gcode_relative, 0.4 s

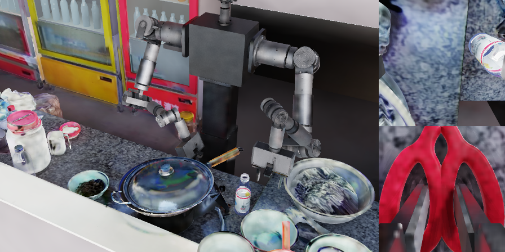R 268 18 30, 2 42 -91, 100 -7 -1, 17. L 459 417 257, 2 -2 -100, 1 -100 2, 80. Camera 1718 737 1381, -73 -39 -56, -47 88 0

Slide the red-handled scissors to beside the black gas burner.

T1 G91 G1 X-0.7 Y23.9 Z-0.2 A-0.1 B0.0 C0.3 S0.0
